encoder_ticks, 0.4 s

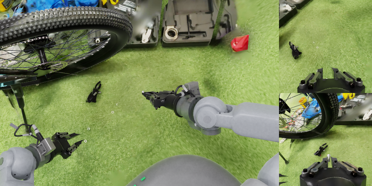R joints -71 37 0 113 87 -7 28, 421 -202 226, 69 26 -67, -14 -87 -48, 8. L joints 33 -59 16 -68 8 3 60, 450 70 133, 3 -61 -79, -100 5 -7, 22. Camera 159 18 1390, 23 -17 -96, -60 -80 0
1236,2474,2043,3328,3037,1972,2367,8,2426,1382,2233,1274,2134,2082,2726,22

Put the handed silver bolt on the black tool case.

1297,2453,2095,3229,3084,1894,2396,2,2382,1279,2290,1451,2211,2123,2689,22
